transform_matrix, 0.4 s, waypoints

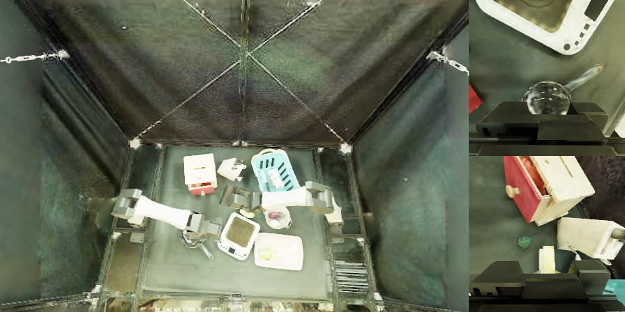R 132 -13 36, 58 40 -71, 81 -37 45, 30. L -63 214 73, 1 5 -100, -100 3 -1, 21. Camera -238 15 1235, 43 0 -90, 0 -100 0
right matrix: 0.083 0.809 0.582 0.132 0.837 -0.374 0.400 -0.013 0.541 0.454 -0.708 0.036; gripper: 0.030
left matrix: -0.025 -1.000 0.007 -0.063 -0.999 0.025 0.045 0.214 -0.045 -0.006 -0.999 0.073; gripper: 0.021

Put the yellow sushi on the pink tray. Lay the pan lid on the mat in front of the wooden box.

right matrix: 0.074 0.795 0.603 0.129 0.799 -0.409 0.441 -0.007 0.597 0.449 -0.665 0.066; gripper: 0.000
left matrix: -0.023 -1.000 0.005 -0.063 -0.999 0.023 0.026 0.211 -0.026 -0.004 -1.000 0.081; gripper: 0.000
